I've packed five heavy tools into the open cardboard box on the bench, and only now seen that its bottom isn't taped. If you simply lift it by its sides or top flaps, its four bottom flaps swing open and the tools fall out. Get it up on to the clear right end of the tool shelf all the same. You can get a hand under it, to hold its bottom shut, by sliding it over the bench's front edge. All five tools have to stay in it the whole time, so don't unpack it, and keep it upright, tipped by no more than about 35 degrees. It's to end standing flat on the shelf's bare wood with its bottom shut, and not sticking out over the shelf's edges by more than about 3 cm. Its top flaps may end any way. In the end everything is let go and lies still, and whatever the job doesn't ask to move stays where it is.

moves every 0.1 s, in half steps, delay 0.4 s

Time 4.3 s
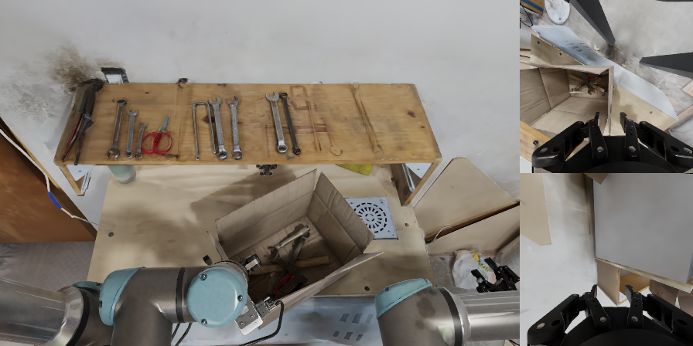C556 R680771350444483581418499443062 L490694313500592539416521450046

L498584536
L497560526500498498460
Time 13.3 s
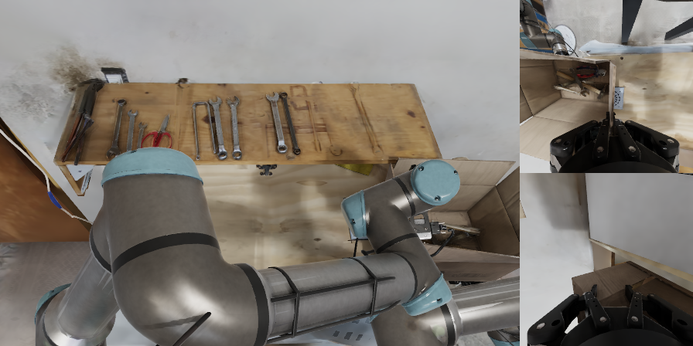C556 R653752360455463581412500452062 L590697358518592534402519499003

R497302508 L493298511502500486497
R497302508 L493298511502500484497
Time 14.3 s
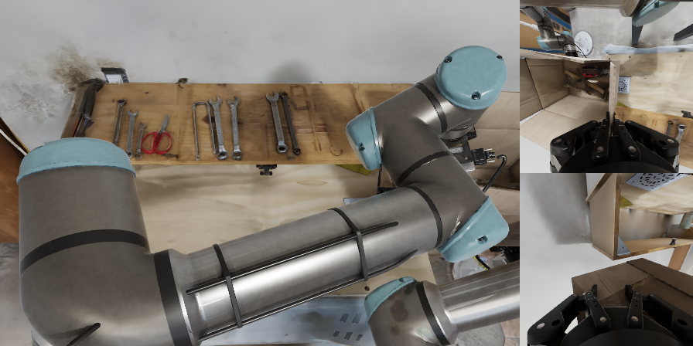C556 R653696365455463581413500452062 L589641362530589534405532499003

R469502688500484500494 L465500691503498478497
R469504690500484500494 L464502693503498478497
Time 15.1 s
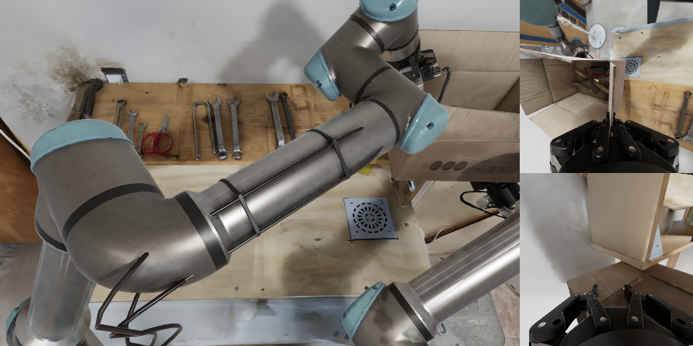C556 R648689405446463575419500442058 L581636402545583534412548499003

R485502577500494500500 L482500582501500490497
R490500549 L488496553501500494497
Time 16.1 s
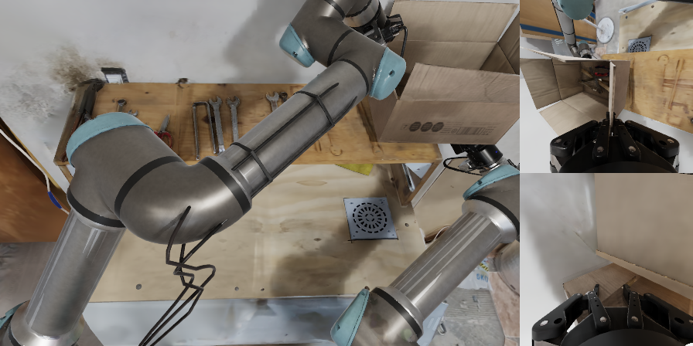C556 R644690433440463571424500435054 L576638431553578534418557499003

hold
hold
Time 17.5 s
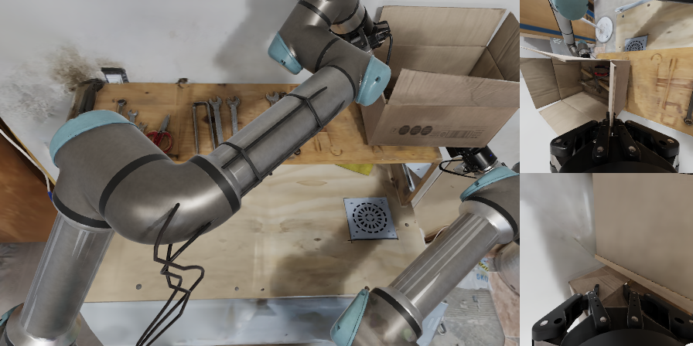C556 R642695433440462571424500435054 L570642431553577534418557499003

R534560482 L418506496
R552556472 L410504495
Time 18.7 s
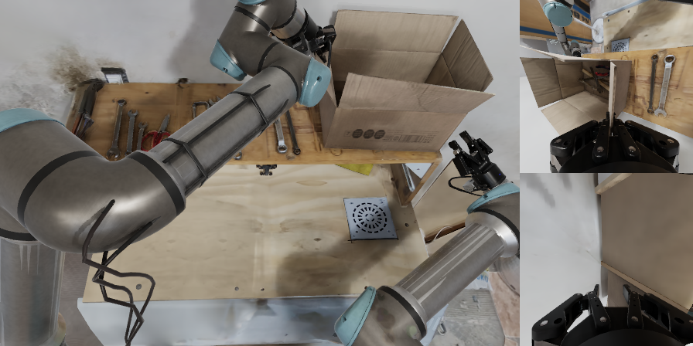C556 R655708426440462571424500435054 L541645430553577534418557499003

hold
hold
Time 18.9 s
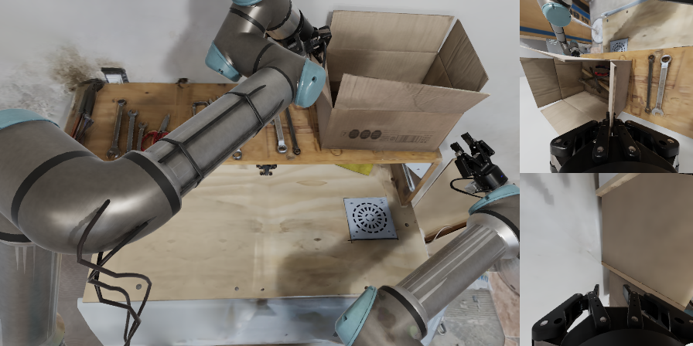C556 R656709425440462571424500435054 L539645430553577534418557499003

L500500500500500500537
L500500500500500500537
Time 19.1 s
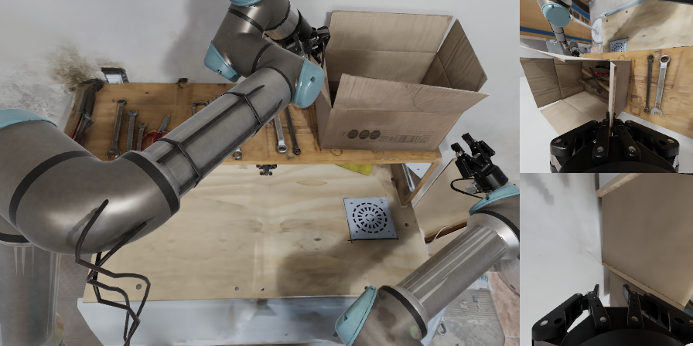C556 R656709425440462571424500435054 L539645430553577534418557499003

L500500500500500500537
L500500500500500500537
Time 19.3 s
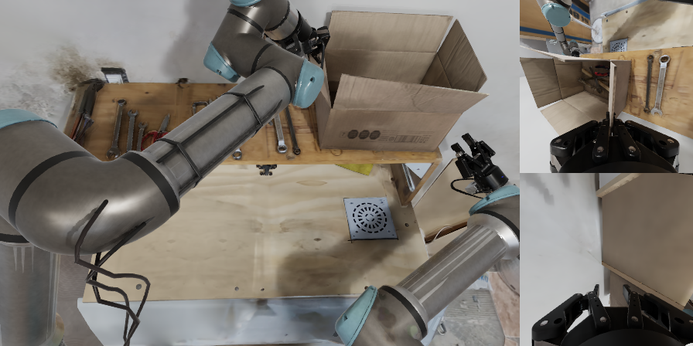C556 R656709424440462571424500435054 L539645430553577535418557499003

L487484492500500500529
L476466483500500500515
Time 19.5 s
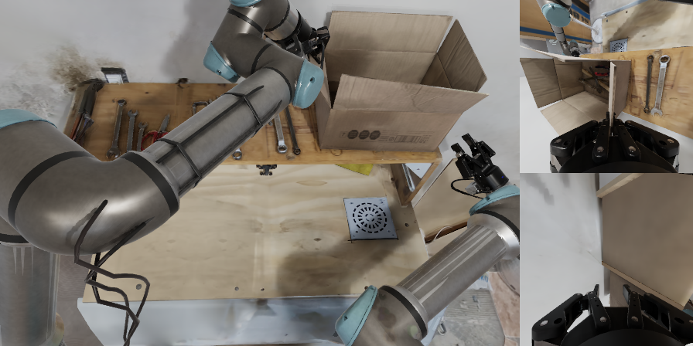C556 R656709424440462571424500435054 L539645430553577534418557499003

L453436470
L437412458
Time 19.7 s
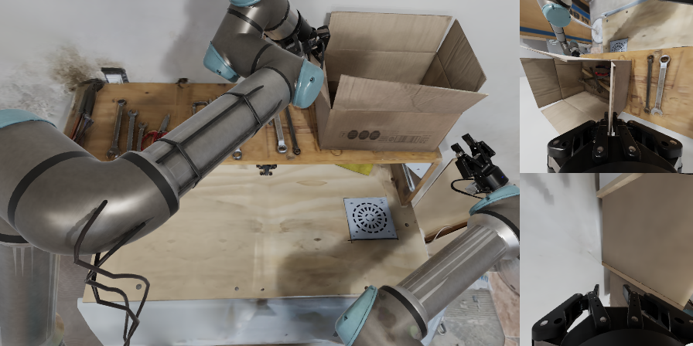C556 R656710424440463571424500435054 L539645430553577535418557499025

L429402453
L427400453
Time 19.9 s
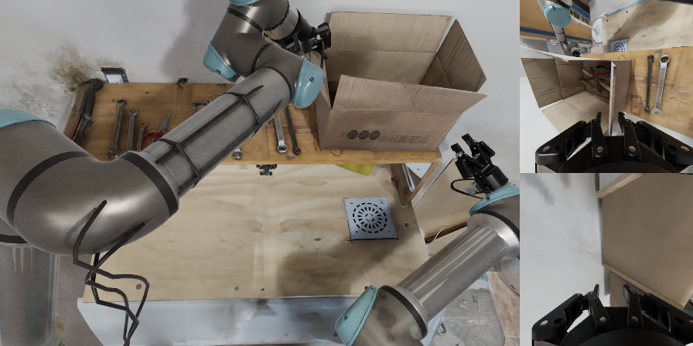C556 R656710424440463571424500435054 L539644430554577535418557499039

L444426463
L463452475
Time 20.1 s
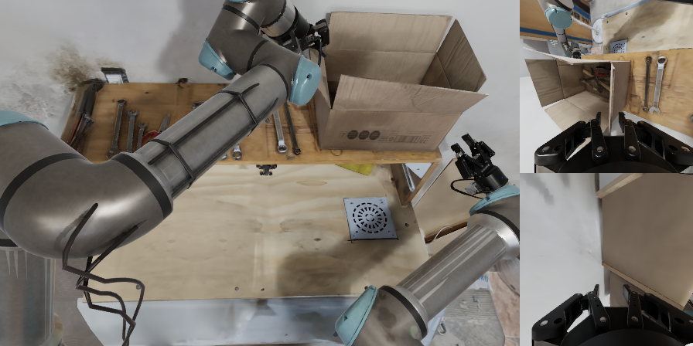C556 R656710424440463571424500435054 L536641428554577535418557499040

L478474485
L489488493
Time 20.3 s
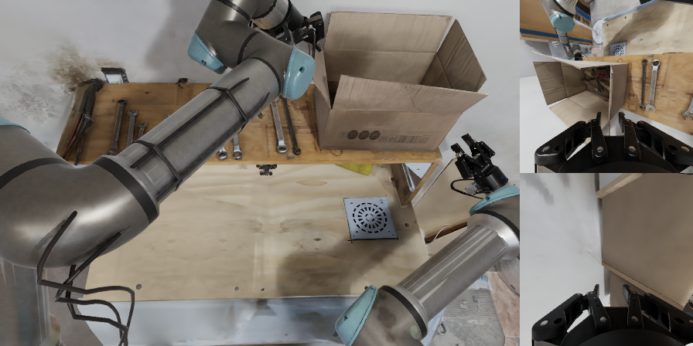C556 R656710424440463571424500435054 L532635426554577535418557499040

L494496497
hold
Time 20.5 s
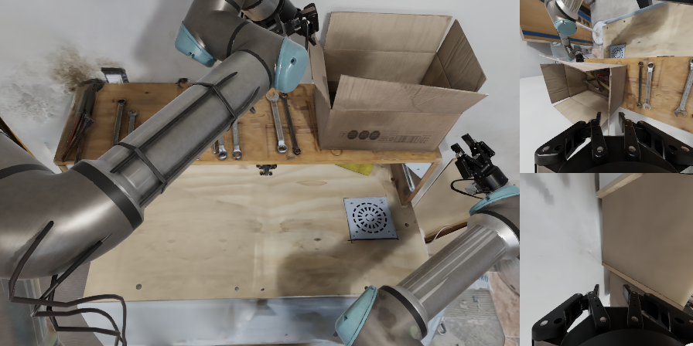C556 R656710424440463571424500435054 L528629423554577535418557499040

hold
hold
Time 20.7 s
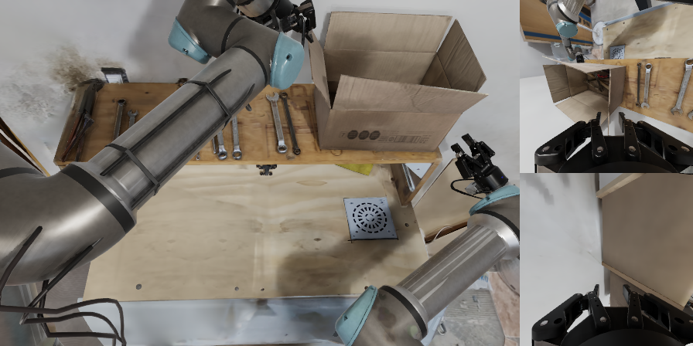C556 R656710424440463571424500435054 L527627422554577535418557499040

hold
hold
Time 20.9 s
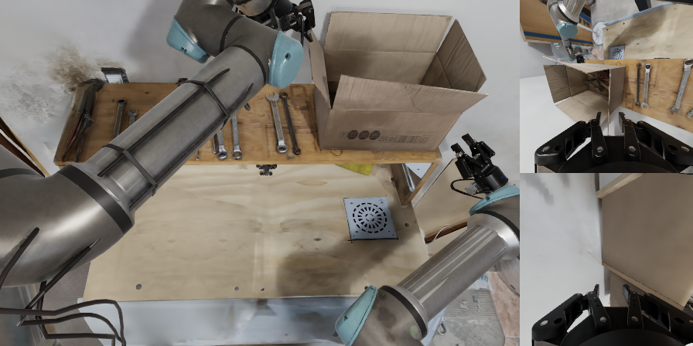C556 R656710424440463571424500435054 L526627422554577535418557499040

hold
hold
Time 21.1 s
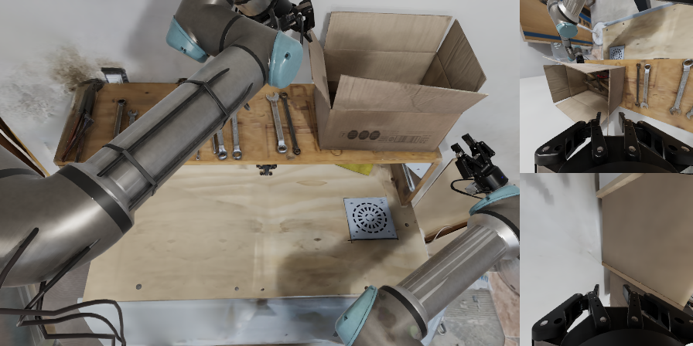C556 R656710424440463571424500435054 L526627422553577535418557499040

hold
hold
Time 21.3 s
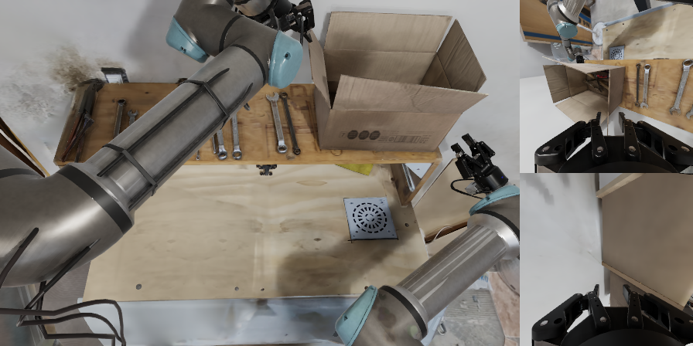C556 R656710424440463571424500435054 L526627422553577535418557499040

hold
hold
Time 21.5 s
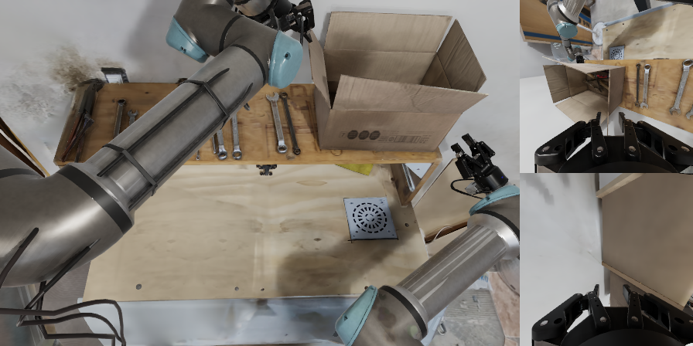C556 R656710424440463571424500435054 L526627422553577535418557499040

hold
hold
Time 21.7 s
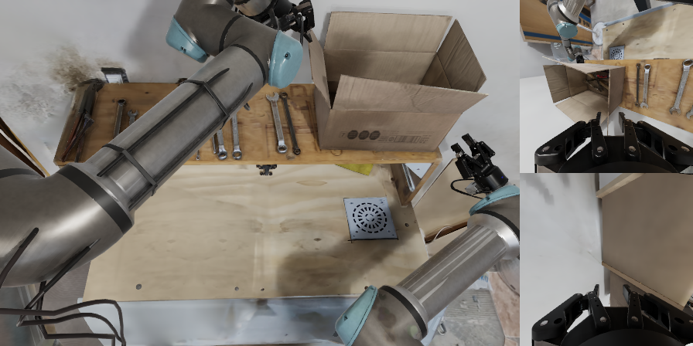C556 R656710424440463571424500435054 L526627422553577535418557499040

hold
hold
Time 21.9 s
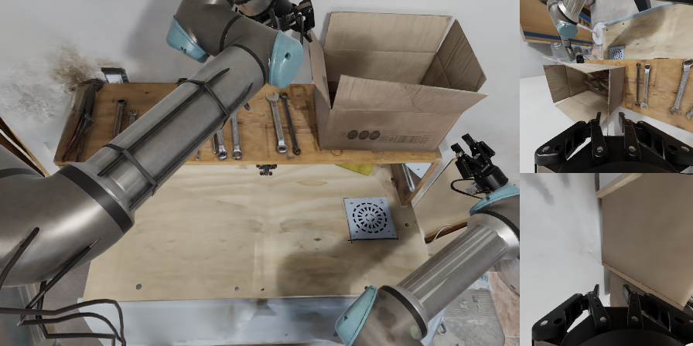C556 R656710424440463571424500435054 L526627422553577535418557499040

done
